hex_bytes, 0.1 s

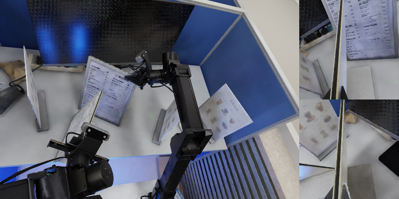R 95 605 466, -88 46 12, 30 34 89, 5. L -32 593 201, -3 46 89, 92 35 -16, 5. Camera 878, 25 82 51, 96 -30 0

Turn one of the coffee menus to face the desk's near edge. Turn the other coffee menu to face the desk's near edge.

7BB8358167BA7C7805FFF7AA8318228087D9809FFF
